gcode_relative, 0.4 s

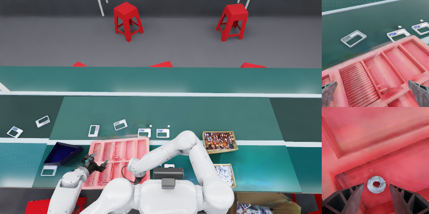R 169 161 29, 0 0 -100, 94 -35 0, 29. L 248 399 177, 74 -31 -60, -39 -92 -1, 83. Camera -97 19 1319, 53 2 -85, 2 -100 -1

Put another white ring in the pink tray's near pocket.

T1 G91 G1 X5.8 Y-25.7 Z50.5 A-0.1 B0.1 C-0.9 S28.8
